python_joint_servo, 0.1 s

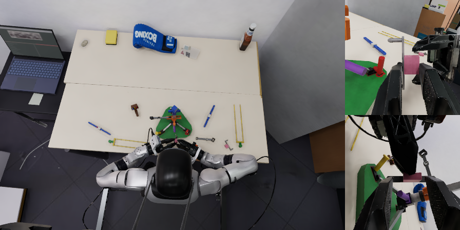R joints -59 -75 111 -36 -24 2 -46, 184 -18 109, 42 91 -2, 33 -13 94, 35. L joints -4 57 -44 -31 -49 -11 -18, 189 5 111, 39 -92 -1, -89 -37 27, 18. Camera -13 14 1079, 33 1 -94, 6 -100 1
right.servo_j([-1.029, -1.315, 1.938, -0.632, -0.428, 0.030, -0.798])
right.gripper.move(0.035)
left.servo_j([-0.063, 0.995, -0.764, -0.543, -0.862, -0.193, -0.322])
left.gripper.move(0.018)

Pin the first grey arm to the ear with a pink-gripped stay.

right.servo_j([-1.031, -1.277, 1.925, -0.648, -0.401, 0.063, -0.777])
right.gripper.move(0.032)
left.gripper.move(0.000)
